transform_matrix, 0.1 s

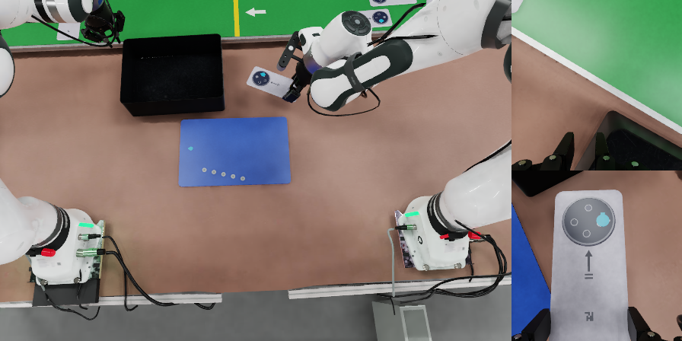R 406 -138 94, 13 31 -94, 90 -43 -1, 73. L 579 413 126, 7 3 -100, 52 -85 1, 23. Camera -158 -8 1029, 31 -1 -95, -4 -100 0
right matrix: 0.411 0.902 0.134 0.406 0.847 -0.432 0.309 -0.138 0.336 -0.013 -0.942 0.094; gripper: 0.073
left matrix: 0.851 0.520 0.075 0.579 0.519 -0.854 0.032 0.413 0.081 0.011 -0.997 0.126; gripper: 0.023

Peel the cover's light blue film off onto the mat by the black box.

right matrix: 0.308 0.945 0.114 0.369 0.886 -0.328 0.327 -0.128 0.346 0.001 -0.938 0.094; gripper: 0.060
left matrix: 0.793 0.606 0.065 0.543 0.604 -0.795 0.056 0.390 0.086 -0.005 -0.996 0.132
